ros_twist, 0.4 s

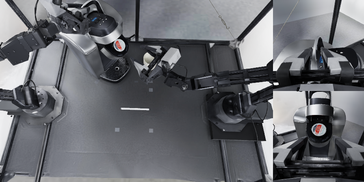R 147 -4 309, 58 81 -2, 81 -58 3, 58. L 266 192 401, 85 -44 -29, -45 -89 1, 20. Camera -216 -1 866, 35 0 -94, 3 -100 2

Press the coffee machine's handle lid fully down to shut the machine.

right_twist: {linear: {x: -0.082, y: -0.123, z: 0.007}, angular: {x: 0.01, y: 0.01, z: 0.16}}
right_gripper: {position: 0.059}
left_twist: {linear: {x: -0.032, y: -0.045, z: 0.008}, angular: {x: 0.34, y: -0.18, z: -0.03}}
left_gripper: {position: 0.019}
